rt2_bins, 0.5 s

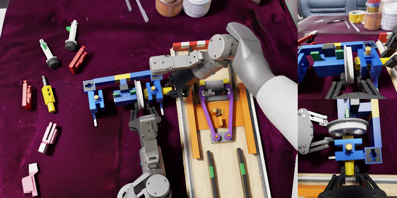R 506 -26 67, -11 49 -87, 98 21 0, 18. L 457 51 51, 94 21 -26, 22 -98 0, 23. Camera 126 13 1113, 32 2 -95, 6 -100 0

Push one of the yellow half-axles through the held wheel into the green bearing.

0 126 137 128 128 128 128 255 128 128 128 128 128 128 172
